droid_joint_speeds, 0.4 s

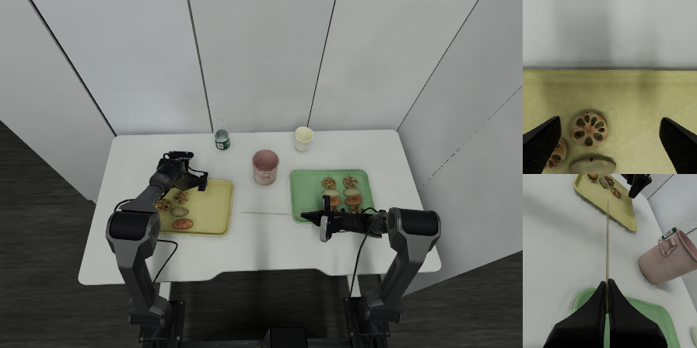R joints -6 114 -33 -80 -63 -27, 304 -142 69, 34 85 -40, 79 -3 61, 1. L joints -7 112 -75 4 41 -3, 426 267 65, 27 0 -96, -9 -100 -3, 98. Camera -96 30 1034, 50 -2 -86, -2 -100 2

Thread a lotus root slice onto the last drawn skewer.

[0.00, -0.01, 0.01, 0.02, 0.00, -0.02, 1.00, 0.28, 0.05, -0.10, -0.06, 0.37, 0.13, 0.00]
